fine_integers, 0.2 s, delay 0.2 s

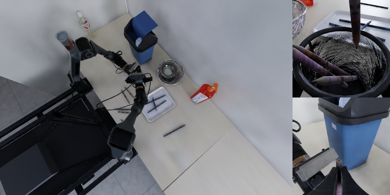R 375 56 205, 51 81 -27, 85 -53 1, 7. L 373 64 67, 23 -88 -41, -97 -26 0, 86. Camera 191 -265 911, 16 21 -97, 79 -61 0
37488,5571,20468,-18584,-10354,-14115,662,37305,6370,6711,17417,-13388,11197,8587

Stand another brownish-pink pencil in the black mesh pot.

37943,5660,16585,-18246,-10221,-14371,0,37303,6349,6723,17416,-13377,11201,6970
